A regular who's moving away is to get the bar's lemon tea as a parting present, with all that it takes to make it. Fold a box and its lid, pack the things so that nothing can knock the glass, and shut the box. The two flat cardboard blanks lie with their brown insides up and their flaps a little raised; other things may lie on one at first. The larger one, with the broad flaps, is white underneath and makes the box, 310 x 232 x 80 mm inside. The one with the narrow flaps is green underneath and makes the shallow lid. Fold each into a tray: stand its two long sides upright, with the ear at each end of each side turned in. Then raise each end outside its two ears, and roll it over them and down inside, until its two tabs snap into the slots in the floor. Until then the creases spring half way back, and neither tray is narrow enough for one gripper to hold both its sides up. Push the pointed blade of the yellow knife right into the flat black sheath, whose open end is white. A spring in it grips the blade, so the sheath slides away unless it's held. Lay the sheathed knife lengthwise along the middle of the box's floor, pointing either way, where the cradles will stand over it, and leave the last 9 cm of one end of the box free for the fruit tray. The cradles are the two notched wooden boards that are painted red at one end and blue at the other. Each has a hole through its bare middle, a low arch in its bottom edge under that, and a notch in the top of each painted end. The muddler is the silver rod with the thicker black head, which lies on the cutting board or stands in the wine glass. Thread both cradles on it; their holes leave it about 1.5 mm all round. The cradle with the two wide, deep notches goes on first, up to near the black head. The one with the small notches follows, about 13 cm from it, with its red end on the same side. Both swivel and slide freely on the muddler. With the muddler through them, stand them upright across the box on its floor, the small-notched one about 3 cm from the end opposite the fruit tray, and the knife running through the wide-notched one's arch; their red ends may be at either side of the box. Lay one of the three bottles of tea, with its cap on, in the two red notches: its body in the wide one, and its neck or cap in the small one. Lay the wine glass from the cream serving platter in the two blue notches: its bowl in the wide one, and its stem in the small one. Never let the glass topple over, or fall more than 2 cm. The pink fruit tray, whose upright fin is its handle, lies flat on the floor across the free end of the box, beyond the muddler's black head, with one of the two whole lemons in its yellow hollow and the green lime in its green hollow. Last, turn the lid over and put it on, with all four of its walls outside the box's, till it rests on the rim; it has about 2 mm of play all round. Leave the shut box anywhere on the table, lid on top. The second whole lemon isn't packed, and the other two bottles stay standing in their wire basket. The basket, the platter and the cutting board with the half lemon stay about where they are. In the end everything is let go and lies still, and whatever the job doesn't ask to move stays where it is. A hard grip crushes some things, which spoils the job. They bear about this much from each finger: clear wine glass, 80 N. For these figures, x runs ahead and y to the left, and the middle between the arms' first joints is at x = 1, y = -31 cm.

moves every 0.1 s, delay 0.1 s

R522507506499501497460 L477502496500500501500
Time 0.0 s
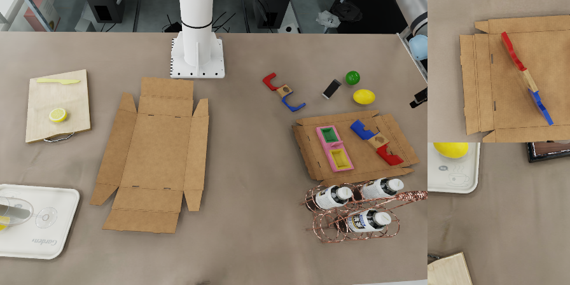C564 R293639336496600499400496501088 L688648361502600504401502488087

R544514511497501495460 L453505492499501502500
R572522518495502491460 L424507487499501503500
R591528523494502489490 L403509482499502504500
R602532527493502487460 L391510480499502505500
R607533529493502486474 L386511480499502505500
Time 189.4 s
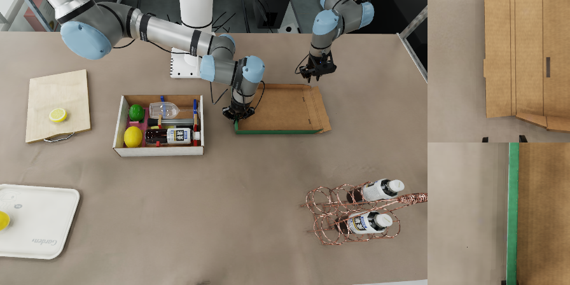C564 R528698371499600500600501505010 L624691426531595501405531497036

L495505466
L492501457
L491496454
L490493454
L497486447
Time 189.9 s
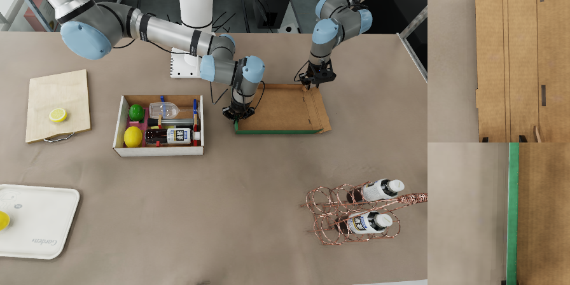C564 R528698371499600500600501505010 L623692417531595501405531497036

L505480441
L509479424
L512479409
L510487397
L508494389
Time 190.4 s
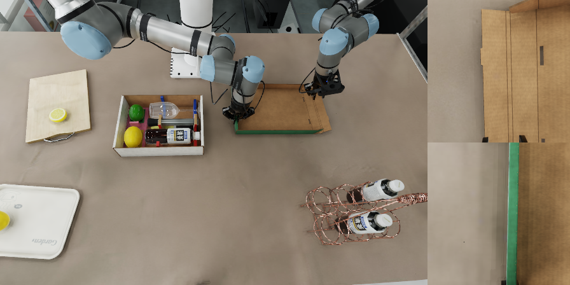C564 R528698371499600500600501505010 L624687397531595501405531497036

L507498390
L506499392
L505499407
L504499421
L503501442
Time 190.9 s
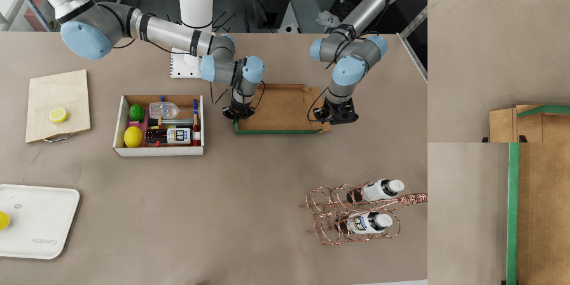C564 R528698371499600500600501505010 L626687365531595501405531497036

L502503460
L501511478
L500518490
L499520502
L498519510
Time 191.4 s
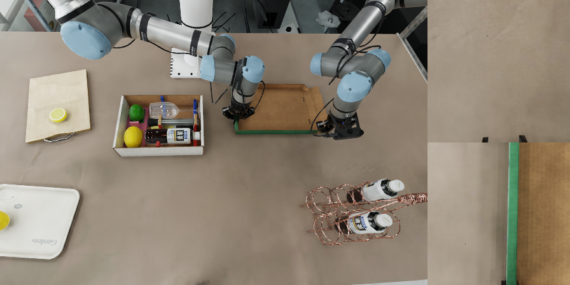C564 R528698371499600500600501505010 L627689354531595501405531497036

L496515522
L495510532
L491505539
L486500543
L489496540500500502500
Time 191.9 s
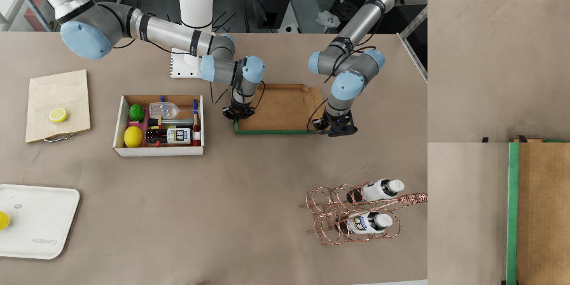C564 R528698371499600500600501505010 L626693360531595501405531497036

L493493536500500503500
L506488536499500508500
L517484538499500512500
L528482543499500517500
L536482547499500520500
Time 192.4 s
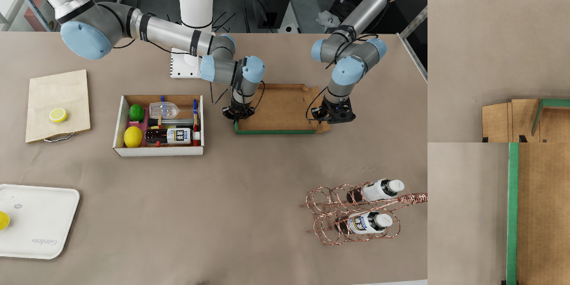C564 R528698371499600500600501505010 L626690372525597501403525497036

L542488544499499521500
L546495541499500521500
L540501534500500517500
L534506528500500514500
L520515522500500508500
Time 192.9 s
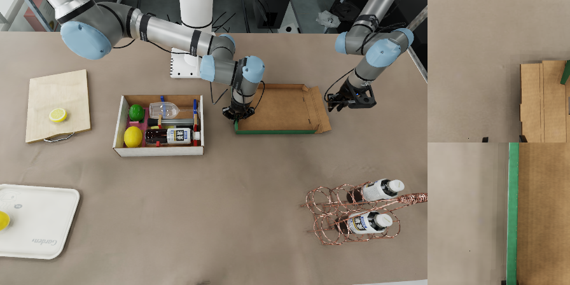C564 R528698371499600500600501505010 L639688385503600500400503497036

L509523518500500504500
L500529515
L494534515
L490527511
L485519507
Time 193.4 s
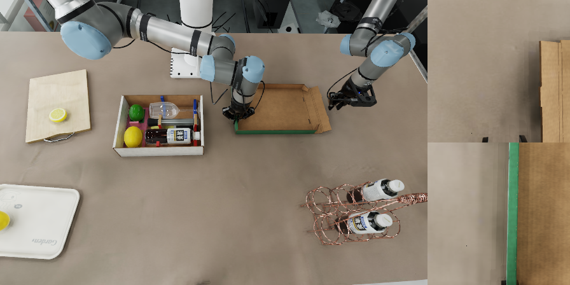C564 R528698371499600500600501505010 L641694389500600500400500497036

L478509502
L472501499
L468494498
L464488497
L465483498
